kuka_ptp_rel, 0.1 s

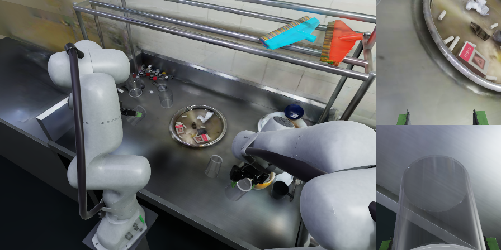R joints 24 -14 9 -157 24 137 -14, 292 -67 152, -17 18 -97, 47 -85 -24, 69. L joints 29 20 24 -130 -76 109 116, 452 580 143, 67 -54 -51, -33 -83 44, 50. Camera -274 -129 984, 64 35 -69, 48 -88 0

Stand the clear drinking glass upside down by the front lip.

R: PTP_REL {A1 -0.45, A2 -1.04, A3 1.39, A4 -1.56, A5 -2.15, A6 0.21, A7 1.69}
R: GRIP(28.7)
L: PTP_REL {A1 0.80, A2 0.93, A3 -0.02, A4 0.36, A5 -1.74, A6 0.37, A7 3.03}
